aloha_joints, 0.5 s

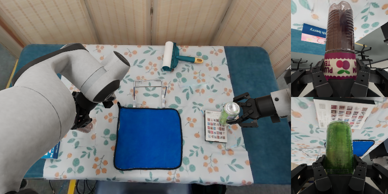R joints -37 18 5 -124 40 103 -9, 447 -347 145, -4 78 -62, -100 -2 4, 54. L joints -26 14 11 -125 30 96 -13, 409 277 174, -43 66 -62, -86 -51 5, 59. Camera 215 -20 853, 39 1 -92, 1 -100 -1
[-0.446, 0.246, 0.191, -2.175, 0.523, 1.667, -0.224, 0.69, -0.641, 0.318, 0.095, -2.160, 0.700, 1.802, -0.164, 0.64]

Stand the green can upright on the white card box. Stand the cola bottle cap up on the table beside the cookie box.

[-0.479, 0.339, 0.198, -2.186, 0.588, 1.592, -0.344, 0.22, -0.703, 0.436, 0.102, -2.139, 0.767, 1.704, -0.308, 0.16]
